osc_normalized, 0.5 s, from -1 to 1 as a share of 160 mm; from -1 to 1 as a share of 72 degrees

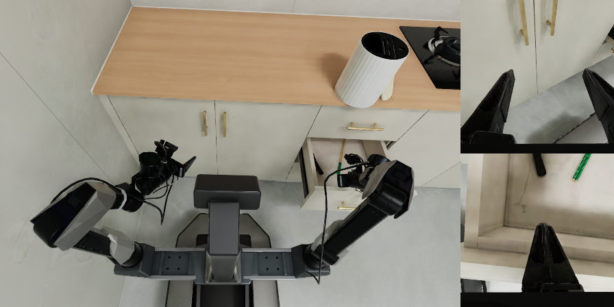R 286 -477 -37, 53 2 -85, 9 -100 3, 0. L 296 143 112, 81 -48 -34, -51 -86 1, 74. Camera -165 0 836, 54 -2 -84, 0 -100 3

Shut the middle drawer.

[-0.467, 0.130, -0.178, 0.021, 0.006, -0.199, 1.00, 0.000, 0.000, 0.000, 0.000, 0.000, 0.000, -0.42]
